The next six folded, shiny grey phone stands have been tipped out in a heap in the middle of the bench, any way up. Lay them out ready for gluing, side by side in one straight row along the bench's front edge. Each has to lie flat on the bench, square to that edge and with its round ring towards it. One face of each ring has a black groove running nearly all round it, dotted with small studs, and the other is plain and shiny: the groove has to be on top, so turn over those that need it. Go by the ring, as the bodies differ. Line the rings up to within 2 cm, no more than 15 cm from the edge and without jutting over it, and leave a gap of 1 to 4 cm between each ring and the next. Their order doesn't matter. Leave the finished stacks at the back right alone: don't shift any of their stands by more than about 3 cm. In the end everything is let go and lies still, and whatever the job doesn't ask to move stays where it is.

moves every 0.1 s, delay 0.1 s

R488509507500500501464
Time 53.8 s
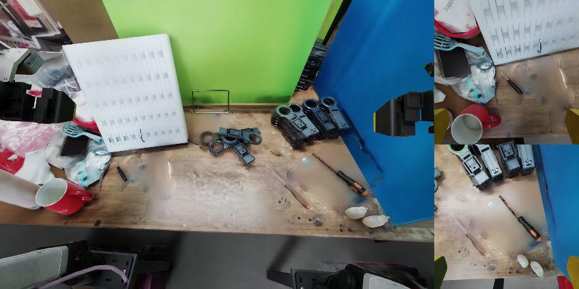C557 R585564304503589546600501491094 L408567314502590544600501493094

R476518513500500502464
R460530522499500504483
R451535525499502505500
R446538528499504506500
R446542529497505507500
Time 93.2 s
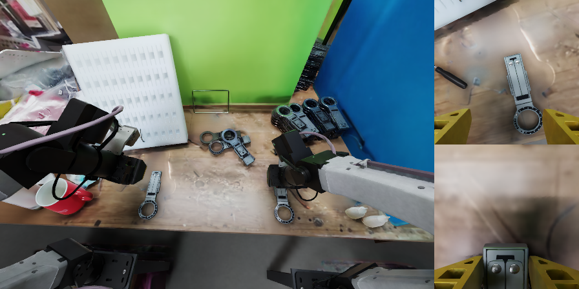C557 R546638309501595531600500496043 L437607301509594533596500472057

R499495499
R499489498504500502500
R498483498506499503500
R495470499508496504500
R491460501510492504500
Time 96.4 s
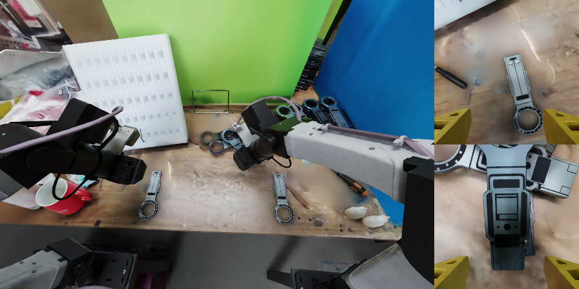C557 R520630324484594530584497554058 L437607301509594533596500472057

R501513502498500497500
R501510503499500498500
R501506502
R502504502
R501501502
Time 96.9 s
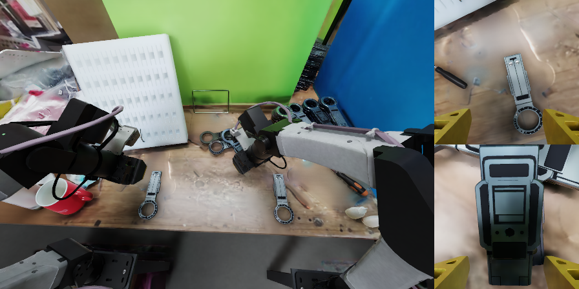C557 R520636324487596526584497554058 L437607301509594533596500472057

R501501502
R501501502
R502501502
R502501502500500499485
R502502501500500499485
R501501501500500499460
R501501500500500499460
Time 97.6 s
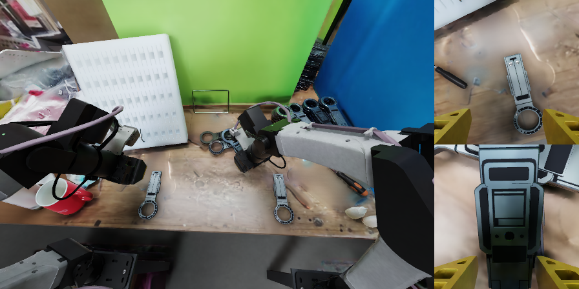C557 R520636324486596526584497554038 L437607301509594533596500472057

R501501500500500499469
R501501500500499499469
R501495500501500500469
R501489500503500501490
R501478500506499503490
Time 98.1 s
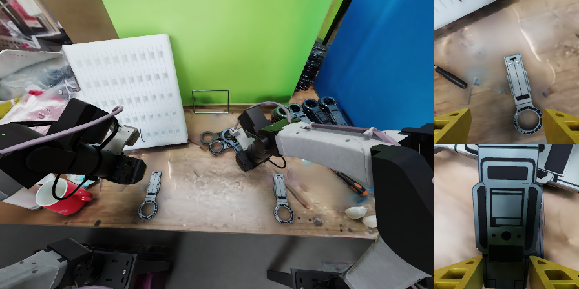C557 R520636324487596526584497555032 L437607301509594533596500472057

R501466499510498505490
R497457500519489510490
R494455499527480513490
R493464494527475512490
R493474489524473510490
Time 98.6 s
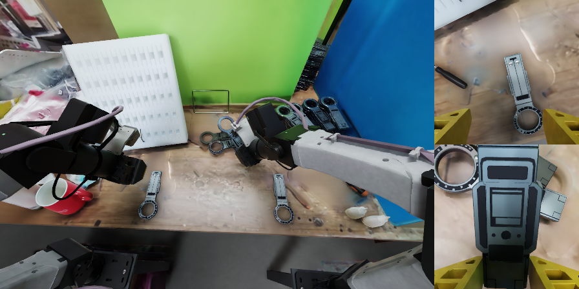C557 R517625327476587543579492560032 L437607301509594533596500472057

R495483489517477507490
R495487488513481506490
R496490489508487505490
R499492490504492504490
R501493492502495503490
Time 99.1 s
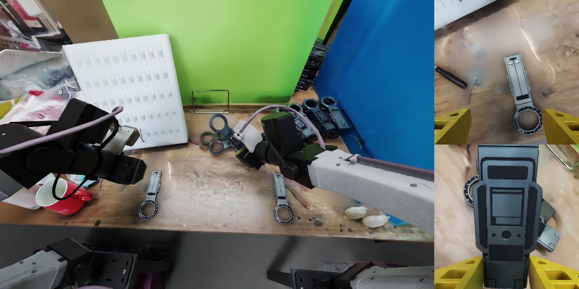C557 R515619325456571555562480576032 L437607301509594533596500472057

R502492494501497503490
R502492494501498503490
R502492494501499503490
R502494495
R501497497
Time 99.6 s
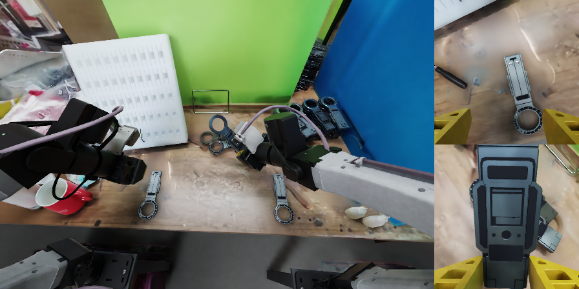C557 R515618323453570554560480577032 L437607301509594533596500472057

hold
hold
hold
hold
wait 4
R493489502509493502490 L510493502503493489517
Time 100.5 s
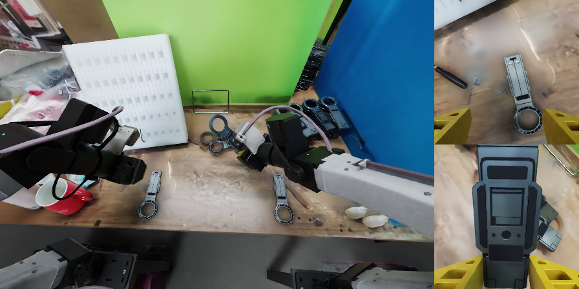C557 R515617323452569554560481578032 L437607301509594533596500472057

R486479503519485504490 L521486505505487479517
R480469501530474506490 L531478506505480463509
R477467498537467505490 L536476503503477451500
R477470495541462504490 L538480498496479443500
R476475492543459503490 L538486492490484440500
